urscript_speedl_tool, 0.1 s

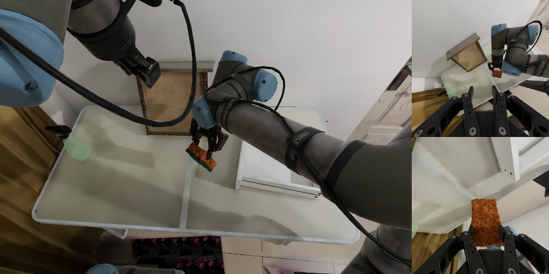R -58 642 390, -35 76 -55, 72 -16 -68, 59. L -151 293 363, 2 92 38, 82 21 -54, 50. Camera 853, -5 82 57, 100 7 0

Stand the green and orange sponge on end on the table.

speedl(in_tool([-0.019, -0.111, 0.147, 0.14, -0.62, -0.41]), a=5) # right
rq_move(200) # right
speedl(in_tool([0.000, 0.000, 0.000, 0.00, 0.00, 0.00]), a=5) # left
rq_move(109) # left
